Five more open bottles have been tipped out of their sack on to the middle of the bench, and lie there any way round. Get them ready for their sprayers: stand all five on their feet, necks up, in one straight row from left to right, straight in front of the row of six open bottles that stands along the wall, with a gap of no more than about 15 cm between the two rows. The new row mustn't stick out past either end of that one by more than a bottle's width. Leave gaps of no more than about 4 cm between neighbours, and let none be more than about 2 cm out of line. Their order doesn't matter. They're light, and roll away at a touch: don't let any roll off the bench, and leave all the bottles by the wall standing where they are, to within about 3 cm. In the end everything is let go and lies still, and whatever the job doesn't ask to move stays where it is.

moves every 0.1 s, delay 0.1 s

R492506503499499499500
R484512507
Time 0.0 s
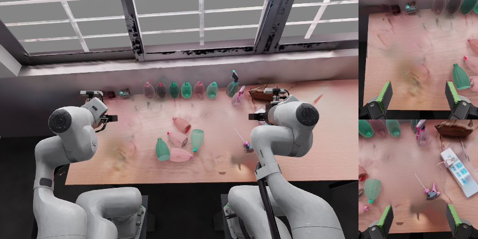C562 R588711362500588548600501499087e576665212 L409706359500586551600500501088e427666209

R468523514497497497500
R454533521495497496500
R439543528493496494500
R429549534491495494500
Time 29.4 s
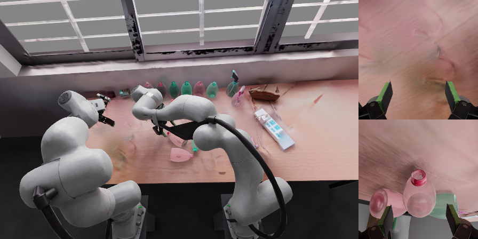C562 R480789381552578466556499583088e532694337 L390760382518597517590491458088e421639277

R499499502
R499499502
R499499502
R499500502
R499500501
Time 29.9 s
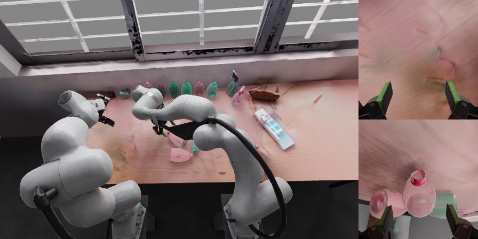C562 R480788381552579466556499583088e532694337 L390760382517597517590491458088e421639277

hold
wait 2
R503508497
R507515494500501500500
R512523492
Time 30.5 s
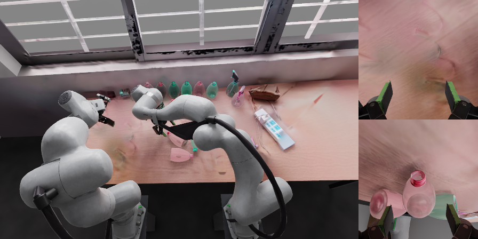C562 R480789381551579466556499583088e532695337 L390760382517597517590491458088e421639277

R516528489
R518529487
R519528487
R518523488
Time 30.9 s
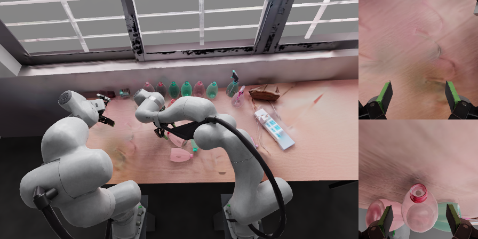C562 R482798380551579466557500582088e533696338 L390760382517597517590491458088e421639277

R516519490
R514513491
R512509492
R510506493
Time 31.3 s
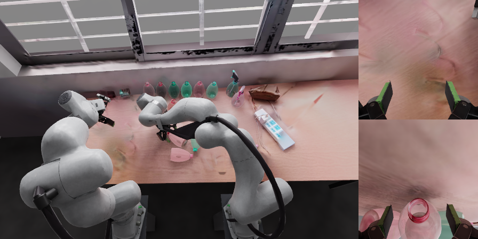C562 R484804378551579465557500582088e535696339 L390760382517597517590491458088e421639277

R509503494
R509502495
R509502495
R509503495500501500460
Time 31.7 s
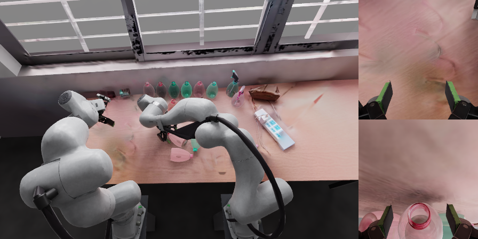C562 R485806377551579465556500583088e535696339 L390760382517597517590491458088e421639277

R509503495500501500460
R509502495500501500460
R508502495500501500460
R508502494500501500460
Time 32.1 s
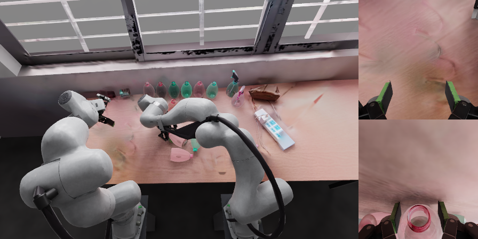C562 R485806377551579465557500582064e535696340 L390760382517597517590491458088e421639277

R508502494500500500460
R507492496500500500460
R506481499
R506463503
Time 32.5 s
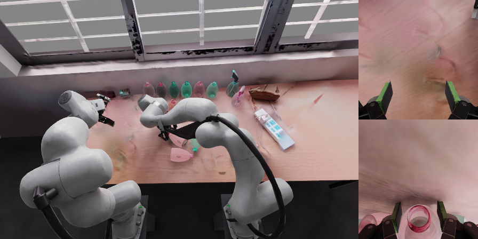C562 R485806378550579465557500582062e535696339 L390760382517597517590491458088e421639277

R506445508
R506432510
R505427510
R504439505
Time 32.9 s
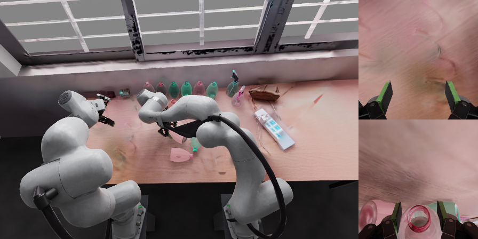C562 R485795382551579467557497582061e536692338 L390760382517597517590491458088e421639277

R504453501497500501490
R504472495496500501490
R504485492496500501490
R503491490495500501490
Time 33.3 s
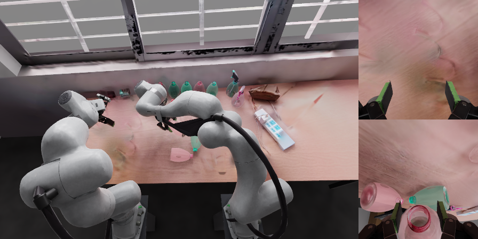C562 R486782385551580469557496582061e537688337 L390760382517597517590491458088e421639277

R503492489495500501490
R503492489495500501490
R503492490495501501490
R503492490495501501490
R503492490495501501490e502492497
R502492490496501501490e502492497
R503492491496500501490
R502492492496500501490
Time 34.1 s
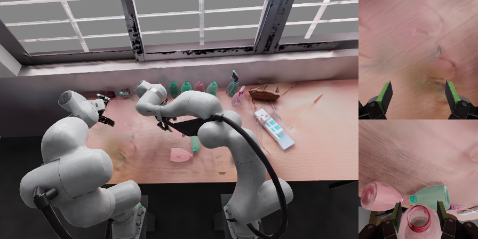C562 R486782385551580468557496582061e537688337 L390760382517597517590491458088e421639277

R502492491496500501490
R502492491496500501490
R502492491496500501490
R502492492496500501490
R502492492496500501490
R502492492496500501490
R503489499498500504490
R505486507500500507490
R508482522504500514490
R512479533508500520490
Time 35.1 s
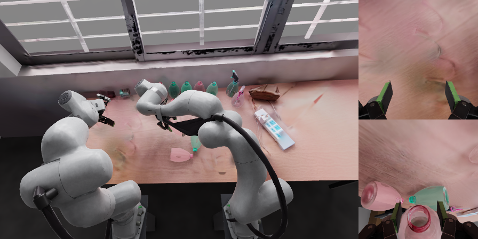C562 R485782387549582469557498582061e538686337 L390760382517597517590491458088e421639277

R519479540511499526490
R525478541514499530490
R527481536515498532490
R529483530516498532490
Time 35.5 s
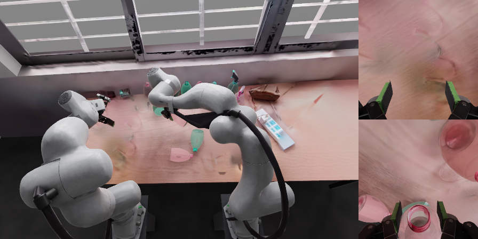C562 R487778405524595482557501582061e550676337 L390760382517597517590491458088e421639277

R528488523517498532490
R526491519518498532490
R523495516518498532490
R522496514519498532490
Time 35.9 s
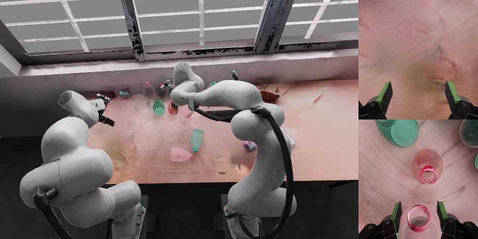C562 R492774421488599503554504584061e569665332 L390760382517597517590491458088e421639277

R520498512519498533490e552490491
R519500511519499533490
R516503509519499533490
R510507510520499535490
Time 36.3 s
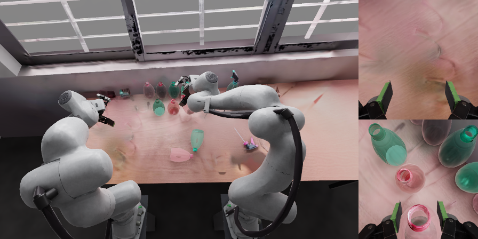C562 R499774429457587524551502586061e585665331 L390760382517597517590491458088e421639277

R503510508518499534490
R499511509516499533490
R495509507513499529490
R492505505511499525490
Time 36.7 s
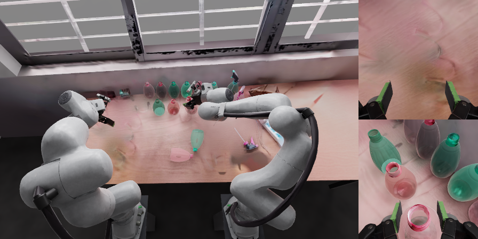C562 R503780432435566538550500587061e606681337 L390760382517597517590491458088e421639277

R490504504508500518490
R490503505506500512490
R491501505504500507490
R492500503503500504490
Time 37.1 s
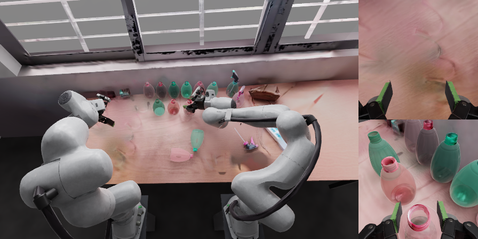C562 R502785434426552542550501587061e618701340 L390760382517597517590491458088e421639277

R495501500502499502490
R495503498
R496503498
R496503497
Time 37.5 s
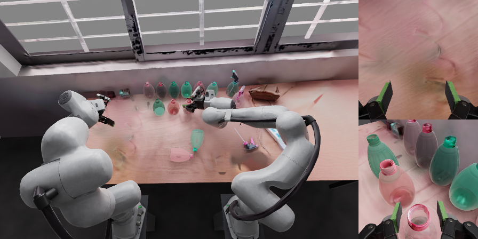C562 R501785435425550543550501586061e618704341 L390760382517597517590491458088e421639277

R496503497
R496503497
R496503497
R496502497
R497502497
R497502497
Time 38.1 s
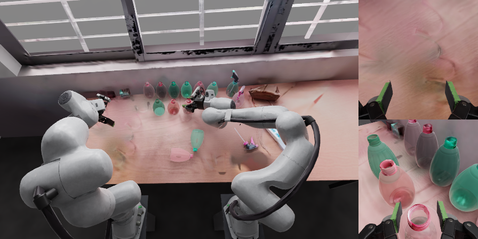C562 R501785435425550543550500587061e618705341 L390760382517597517590491458088e421639277

R498502497
R498502497
R498502497
R498502497
R498502497
R498502497500500501527 L511502500501503501500
R499502496500500501527 L521505499501506502500
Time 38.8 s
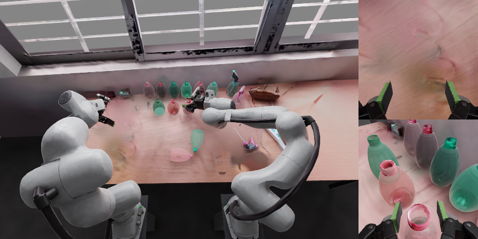C562 R501785435425549544550500587061e618705341 L390760382517597517590491458088e421639277

R499502496500500501527 L542508498503513503500
R500500496500500501519 L559510497505519505500
R505487496500500501506 L576511498507527506500
R510474495 L587511499508532507500
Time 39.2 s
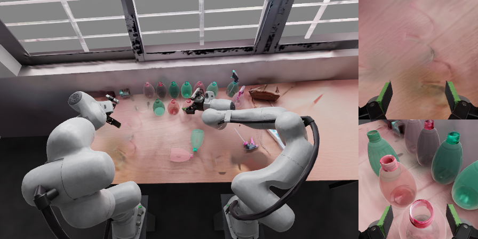C562 R501788434425550543550501587088e618706341 L401763382516597517585495447088e423638276

R527455492500501499500 L592510501508535507500
R542440487499502497500 L593509504509537507500
R565433484495504492500 L592508506509538507500
R583435481491506487500 L590509507508538508500
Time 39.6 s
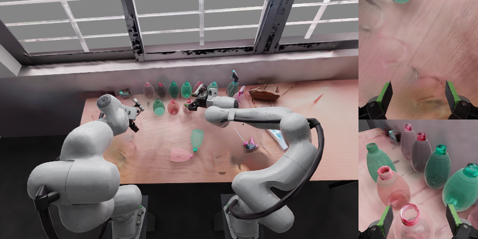C562 R506778437425547546552500585088e622703337 L428767382513597518561507421088e427638274

R586450482488508484500 L588510508507539508500
R580466483487509482500 L587513509507540509500
R559483484488509483500 L587515509506541510500
R541492486490508486500 L588516510506542510500
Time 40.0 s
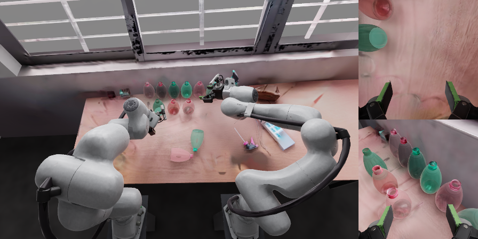C562 R531762438432556548558500582088e630684322 L455768382512597522524519405088e430639276

R521497486492506490500 L589515510505543510500
R510499486494504493500 L590515509504543509500
R505500485495503495500 L589515505504544510500
R504501486495502496500 L588515501504544510500
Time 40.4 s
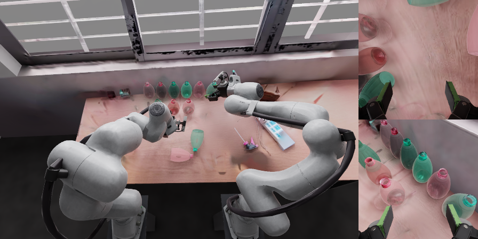C562 R538760438438562548561499579088e627675318 L480771381509597524477526406088e433640283

R504501486496502496500 L584516496504546511500
R504500487496503496500 L580516492504547512500
R505500487496503497500 L570517488504550514500
R505500488496503497500 L561518485503552517500
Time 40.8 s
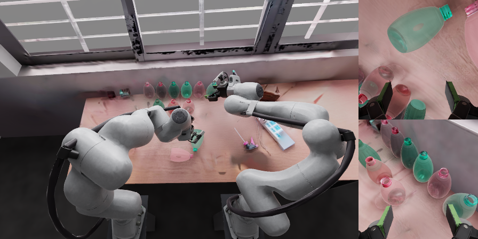C562 R538760437438563547561499580088e627675317 L504774377509596527433526431088e436642293

R505500488496503497500 L547519482503554519500
R505500488496503496500 L538519480504556520500
R505500488496503496500 L524520481503551518500
R505500488496503496500 L513520482503546517500
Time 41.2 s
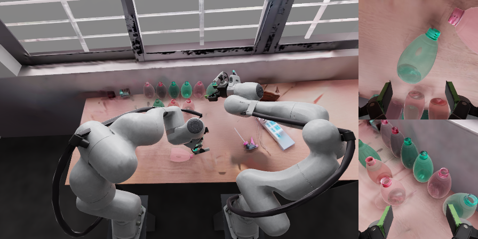C562 R538760437438563547561499580088e627675317 L517779369507595529403514479088e440645298

R505500488496503496500 L503522486502535513500
R505500488496503496500 L497524488501526510500
R505499489497502496500 L495524491500515506500
R506497492499501496500 L497523495499509503500
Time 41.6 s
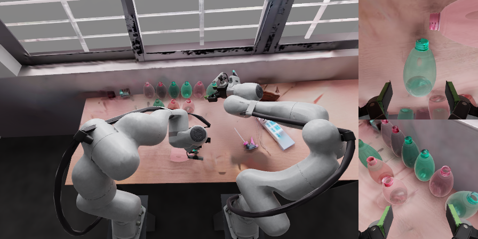C562 R537761436439564546562502579088e626674317 L518784364505595531401501514088e441646301

R506495496500501496500 L500517499499505501500
R505494499501501497500 L502511500
R504493500 L504507501
R504493500 L505505501
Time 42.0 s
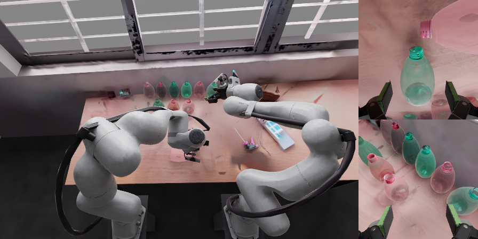C562 R538762434440565546562502578088e625672316 L517788363505595530402499519088e441647303

R504493501 L505504501
R504493501 L505504501
R504493501 L504504502
R504493501 L504504502
R503493501 L504504502
R503493501 L504504502
R502495500 L504504502
R501496500 L504504501
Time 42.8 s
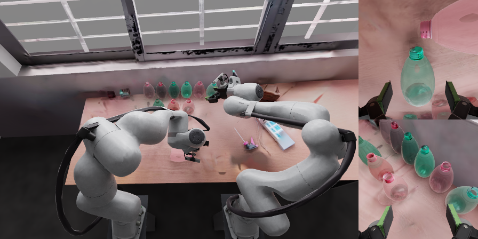C562 R538761434441566546563501578088e625671316 L517788363505595530402499519088e442648303

R500497500 L504504501
R500497501 L504502502
R500496501 L504501502
R500496501 L504500503
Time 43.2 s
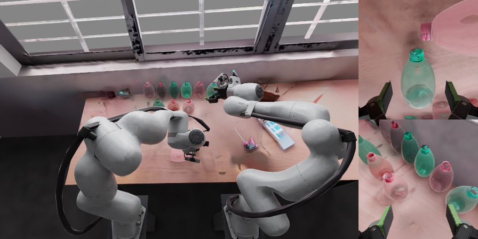C562 R539761434441566546563501578088e624671315 L517789363505595529402499520088e442648304

R500496501 L504500503
R500496501 L504500503
R500496501 L504500503
R501497501 L504500503
R501498501 L503500503
L502501502
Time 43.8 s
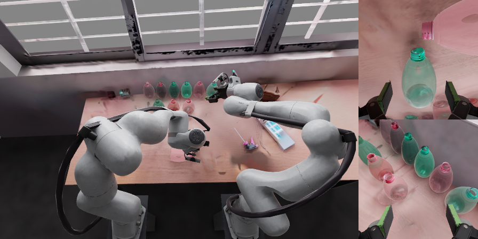C562 R539760434441566547563500578088e624670315 L518789363505595530402499520088e442648304

hold
hold
hold
hold
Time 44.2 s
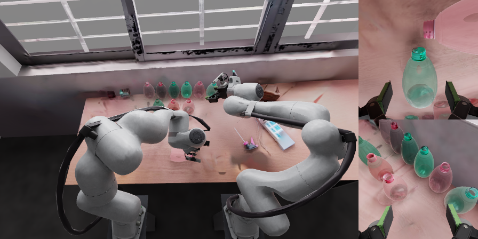C562 R539760434441566547563500578088e624670315 L518789363506595529402500520088e442648305

hold
L499509502
L499518505500501501500
L500529506
L502536507
L504536507
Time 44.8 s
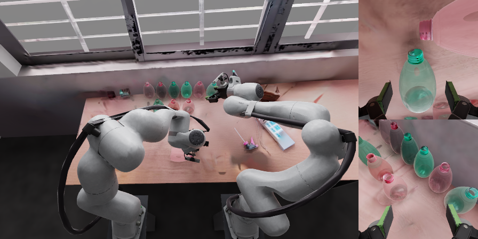C562 R539760434441566547563500578088e624670315 L517793365505595531402498520088e444651308

L506533506
L506525506
L506517505
L505509504
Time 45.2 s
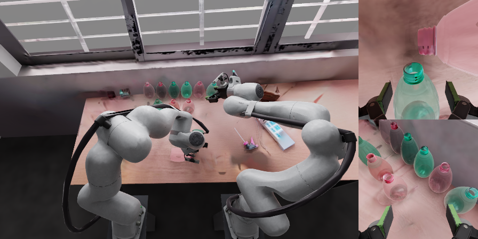C562 R539760434441566547563500578088e624670315 L517803367504595530402498520088e447656316

L505504502
L504501501
L504500501
L503501500500500499460
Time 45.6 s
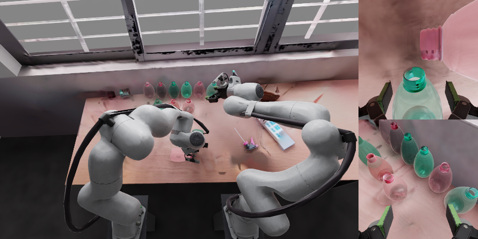C562 R539760434441566547563500578088e624670315 L518806367504595529402498520088e448658318

L503501500499500499460
L502501500499500499460
L502501500499500499460
L502502500499500499460
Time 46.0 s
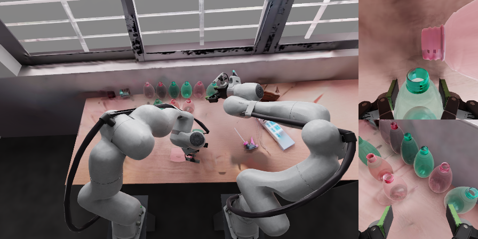C562 R539760434441566547563500578088e624670315 L518806368504595530402498520069e449659318

L502503500499500499460
L501492500499500499460
L501481501
L501462505
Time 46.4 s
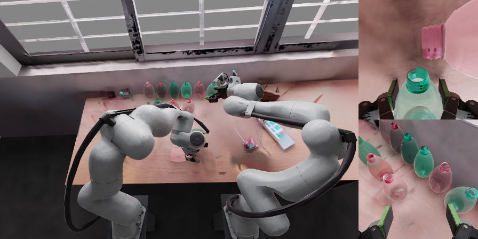C562 R539760434441566547563500578088e624670315 L518806368504595530402498520069e448658318

L500445509
L496432512
L490427513
L485440506
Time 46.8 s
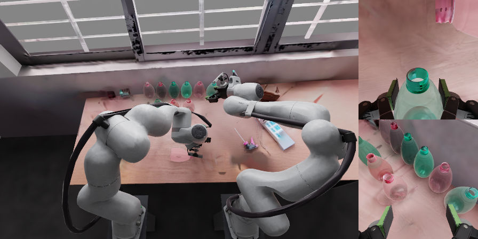C562 R539760434441566547563500578088e624670315 L522794373507596528402501520069e445655314

L482454499500501503490
L482474492499501503490
L484487489499501503490
L485495488498500503490
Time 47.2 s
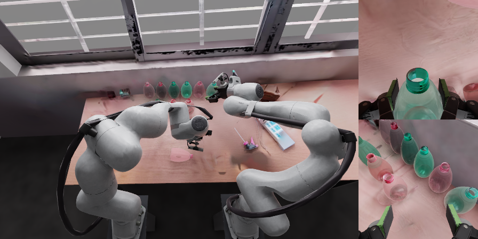C562 R539760434441566547563500578088e624670315 L522781376507595531402501520069e441649307

L487497489498500502490
L488496490
L488495491
L489495492
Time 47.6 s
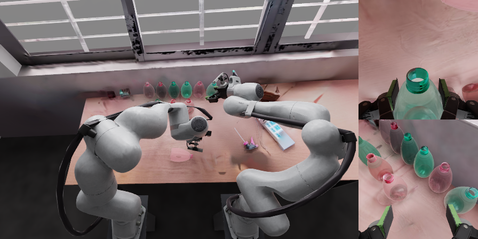C562 R539760434441566547563500578088e624670315 L521781375507595530402500520069e441649306

L489495492
L489495492
L489495492
L489495492
L489494493
L491494495
L494495497
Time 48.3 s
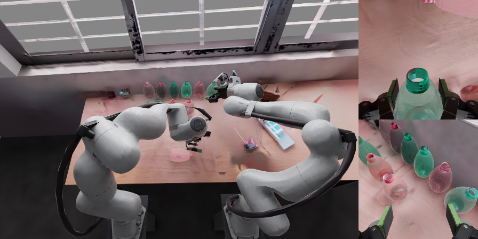C562 R539760434441566547563500578088e624670315 L519781374506595529402500520069e440648305

L497497498
L498498499
hold
hold
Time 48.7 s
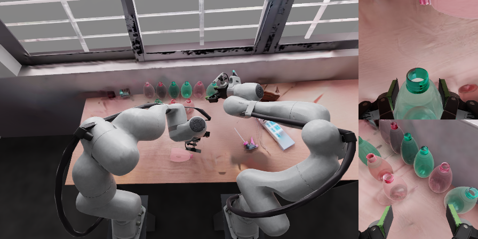C562 R539760434441566547563500578088e624670315 L518780374506595529402500520069e440647304

hold
R507493500 L502497504500495500490
R515485500499501499500 L504496509501490500490
R531471501498502498500 L509495518503481499490
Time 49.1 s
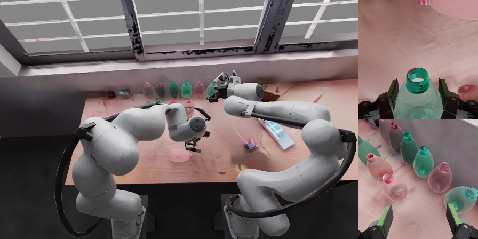C562 R539760434442566547563500578088e625670314 L518780374505596529402499519069e440647304

R545460499496503497500 L516493527505472498490
R563450499494505496500 L523494536508464496490
R575445500493507495500 L528498543511458495490
R584445502491509493500 L531505549513455493490
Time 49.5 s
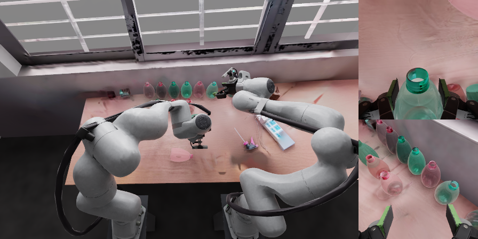C562 R552749434444567548565501576088e628666304 L519776379498594533401501490069e442648304

R587447503491510493500 L532512552514453492490
R588452505490513492500 L531516556516452491490
R590455506490514492500 L529518559518451490490
R591464507489517490500 L527517560521451489490
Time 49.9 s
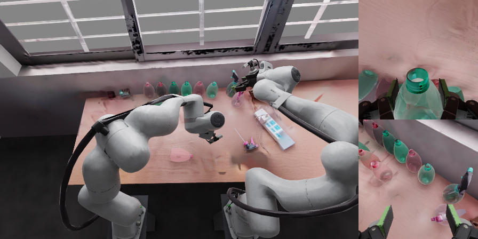C562 R578735432452574546572504569088e627659290 L525774389487590541418513444069e449653309

R593469507489520489500 L525516561524452488490
R582481507490521488500 L523514561527453487490
R573492506490521488500 L521513560529454487490
R553503505492517489500 L518511559531455486490
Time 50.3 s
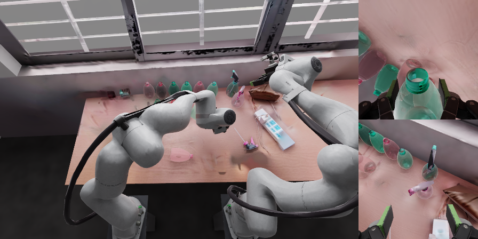C562 R603729432466582546583504555088e622654286 L529776402475584548459536416069e459662314

R539508505494514491500 L517510558533456485490
R524503506497509494500 L514508557535457484490
R517497507499506496500 L512507555537458483490
R513493507500504497500e490496505 L510506552539460482490
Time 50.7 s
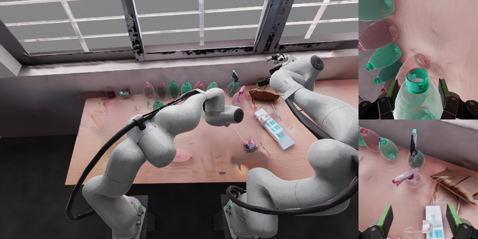C562 R612733431476587543589502545088e616651288 L532776413464575555508562422069e469671317

R512492507500503498500e492497504 L509505550541462482490
R511492507501503498500 L508504546543464482490
R510492507501503498500 L507502543545466482490
R510491507501502498500 L506502539547469481490
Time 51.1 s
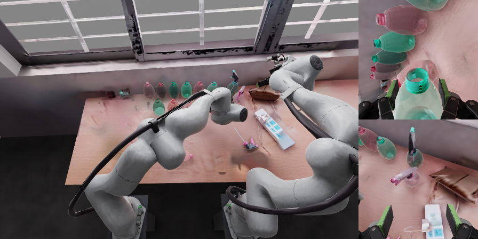C562 R612733431477587543590502544088e615650288 L531776424453564561550576459069e477682319

R510492507 L505501535548471480490
R510492507 L504502531549473479490
R510492507 L503501527550475479490
R510491507 L503503523551478479490
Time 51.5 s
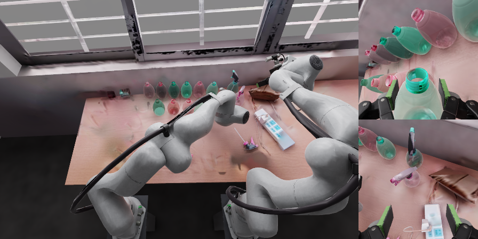C562 R612733431478588543590501544088e615650289 L530777430444551566574566512069e483692318

R510491507 L503504520552480480490
R508492506 L504506516549485482490
R506493505 L506507514545488484490
R506493505 L507508512539493488490
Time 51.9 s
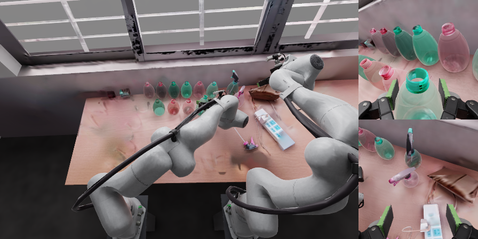C562 R613733432478588543590501543088e614650289 L527779434437536569578533554069e487701317

R506494505 L508508511535495491490
R506494505 L509511511526499495490
R506494504 L510515511520501499490
R506493504 L511514511514503501490
